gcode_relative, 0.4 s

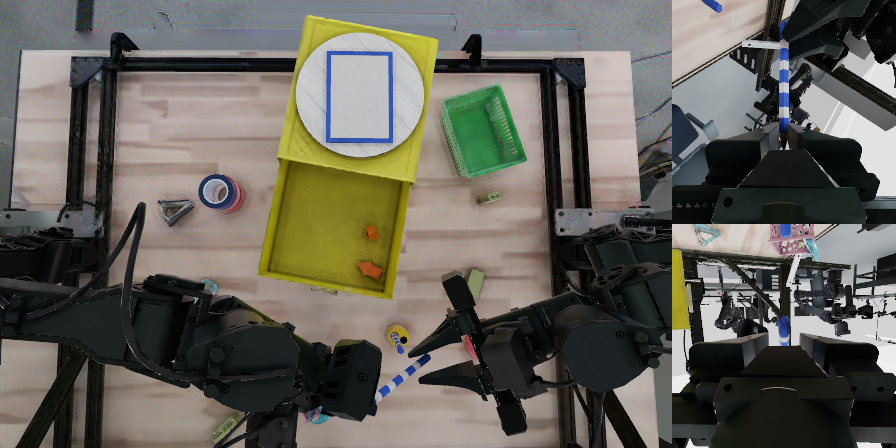R -139 -112 230, -36 89 -27, -93 -37 2, 28. L -166 -35 278, -55 -76 -34, 24 -53 81, 8. Camera 1 3 699, 8 -2 -100, 0 -100 2

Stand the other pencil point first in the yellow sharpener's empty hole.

T1 G91 G1 X-2.6 Y7.0 Z-1.5 A0.0 B0.0 C0.0 S28.1
T2 G91 G1 X0.0 Y0.0 Z0.0 A0.0 B0.0 C0.0 S0.0
